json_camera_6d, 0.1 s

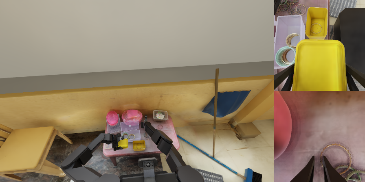R 91 410 1371, -9 34 94, 99 8 7, 16. L -140 491 1083, 59 53 61, 9 70 -70, 89. Camera 1280, -2 -70 -71
{"right": {"position": [0.091, 0.410, 1.371], "rotation": [0.047, -0.937, 0.347, 0.995, 0.076, 0.070], "gripper": 0.016}, "left": {"position": [-0.140, 0.491, 1.083], "rotation": [0.798, -0.477, -0.368, 0.095, 0.703, -0.705], "gripper": 0.089}}

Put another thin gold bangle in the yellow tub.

{"right": {"position": [0.091, 0.410, 1.372], "rotation": [0.046, -0.937, 0.347, 0.995, 0.074, 0.068], "gripper": 0.010}, "left": {"position": [-0.140, 0.491, 1.083], "rotation": [0.798, -0.477, -0.368, 0.095, 0.703, -0.705], "gripper": 0.048}}
